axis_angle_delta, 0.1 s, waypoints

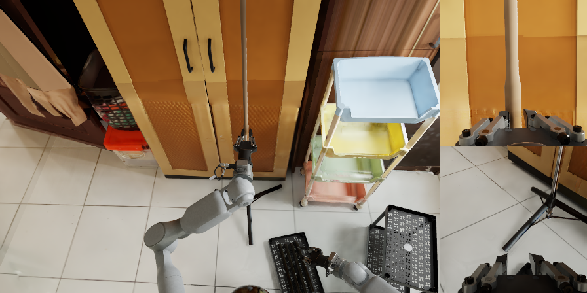R 400 -210 337, 45 65 -62, 82 -57 0, 28. L 757 26 826, 100 -5 -1, -5 -100 0, 18. Camera -6 -2 1839, 55 11 -83, 7 -99 -9

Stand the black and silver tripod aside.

right position: 0.0 0.0 0.1; rotation: -0.44 0.24 0.87 0.8; gripper: 2.9
left position: 1.1 -1.1 0.0; rotation: -0.18 -0.97 0.18 0.9; gripper: 0.0
